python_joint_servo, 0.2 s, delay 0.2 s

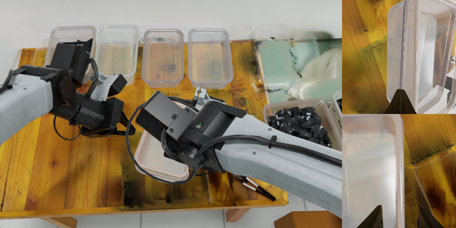R joints 54 93 68 -53 18 69, 236 -31 106, 37 -3 -93, -28 -96 -8, 34. L joints -9 96 59 -45 39 -5, 286 108 85, 1 -65 -76, -14 -76 64, 0. Camera 0 4 707, 46 2 -89, 1 -100 -2
right.servo_j([0.934, 1.620, 1.180, -0.922, 0.312, 1.204])
right.gripper.move(0.034)
left.servo_j([-0.164, 1.667, 1.025, -0.778, 0.688, -0.085])
left.gripper.move(0.000)

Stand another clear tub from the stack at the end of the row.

right.servo_j([0.943, 1.656, 1.123, -0.799, 0.311, 1.213])
left.servo_j([-0.218, 1.667, 0.948, -0.657, 0.677, -0.147])
